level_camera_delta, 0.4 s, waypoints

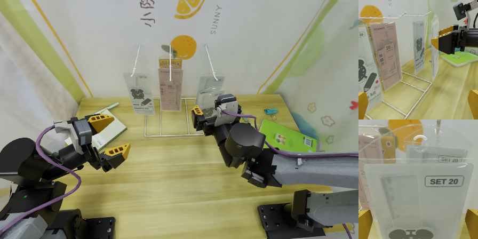R 115 399 324, -21 4 98, 97 -5 22, 84. L -152 388 217, 81 0 59, 59 0 -81, 92. Camera 620, 3 83 56, 100 -3 0

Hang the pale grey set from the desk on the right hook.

R506479502504503508482 L500500500500500500501
